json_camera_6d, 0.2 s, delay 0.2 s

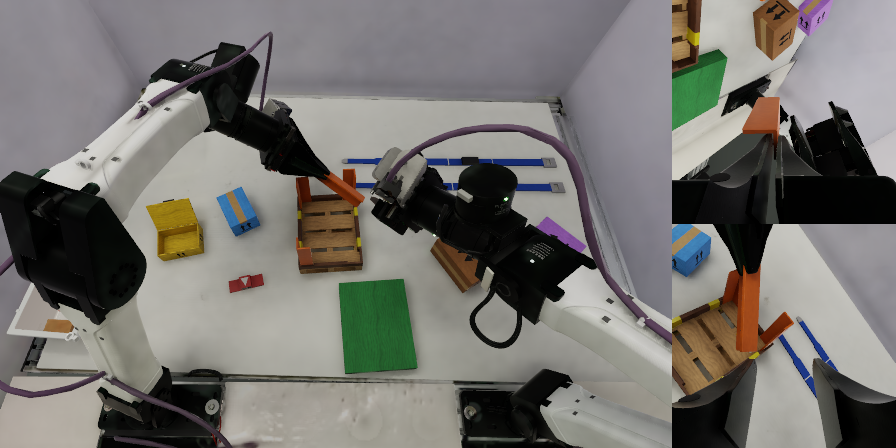R 78 -58 562, -67 -47 58, 54 -84 -5, 46. L -27 -93 593, 80 31 52, 55 -71 -44, 3. Camera 706, -1 -45 -89
{"right": {"position": [0.078, -0.058, 0.562], "rotation": [-0.510, -0.275, -0.815, 0.538, -0.841, -0.052], "gripper": 0.046}, "left": {"position": [-0.027, -0.093, 0.593], "rotation": [-0.233, -0.634, 0.737, 0.553, -0.710, -0.436], "gripper": 0.003}}

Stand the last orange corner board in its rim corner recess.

{"right": {"position": [0.176, -0.037, 0.561], "rotation": [-0.005, -0.723, -0.691, 0.780, -0.435, 0.450], "gripper": 0.089}, "left": {"position": [-0.017, -0.059, 0.592], "rotation": [0.260, -0.907, 0.332, 0.680, -0.071, -0.730], "gripper": 0.000}}
